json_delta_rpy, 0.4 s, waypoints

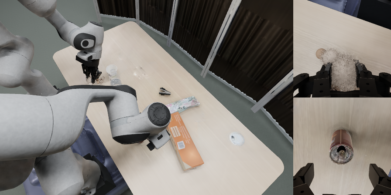R 312 -265 164, -2 26 -97, -100 -9 0, 75. L 253 209 70, -43 -19 -88, -40 92 0, 28. Camera 168 -505 923, 30 43 -86, 83 -56 1

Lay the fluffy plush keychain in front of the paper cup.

{"right": {"position": {"x": 0.3, "y": 0.0, "z": -0.3}}, "left": {"position": {"x": -0.4, "y": 0.0, "z": -17.9}, "rotation": {"roll": -0.1, "pitch": 0.0, "yaw": -0.1}, "grip": 0.00}}
